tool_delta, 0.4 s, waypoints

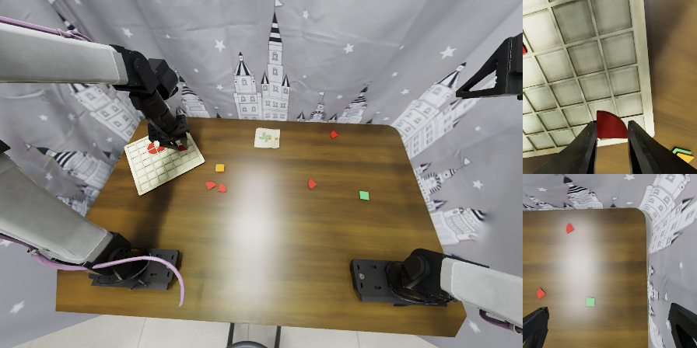R 367 180 231, 2 89 46, 100 1 -6, 90. L -262 428 316, 0 100 -2, 94 1 34, 23. Camera 480, -2 89 45, 100 2 0

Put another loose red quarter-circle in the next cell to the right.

L540466502500500488490
